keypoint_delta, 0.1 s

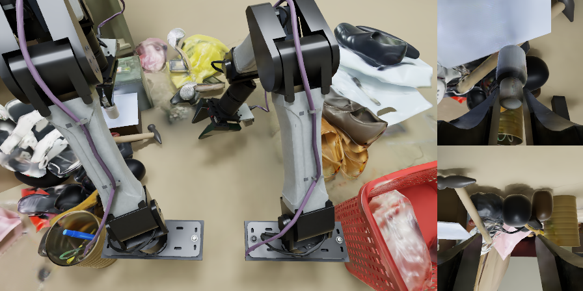R -61 601 402, -52 83 -20, 35 0 -94, 56. L -312 516 438, -7 100 5, 100 6 0, 23. Camera 743, -1 87 49, 100 1 0

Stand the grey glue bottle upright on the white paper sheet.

L473497513482500503505498520
